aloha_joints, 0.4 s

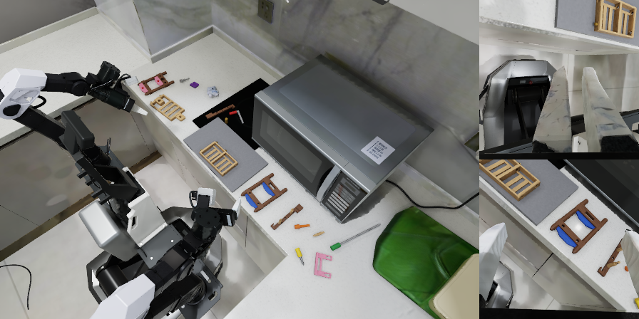R joints 11 58 -21 -11 16 -23, 224 -233 220, 80 44 -41, 56 -79 25, 101. L joints 0 78 -38 14 -30 -22, 241 260 180, 54 -45 -71, 1 -84 54, 14. Camera 37 -514 989, 35 39 -85, 74 -67 0
[0.008, 1.360, -0.668, 0.243, -0.517, -0.380, 0.14, 0.186, 1.013, -0.360, -0.192, 0.285, -0.406, 1.00]

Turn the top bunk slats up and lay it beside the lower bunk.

[-0.011, 1.932, -1.284, 0.723, -0.728, -0.528, 0.12, 0.309, 1.643, -0.784, -0.150, 0.538, -0.708, 1.00]
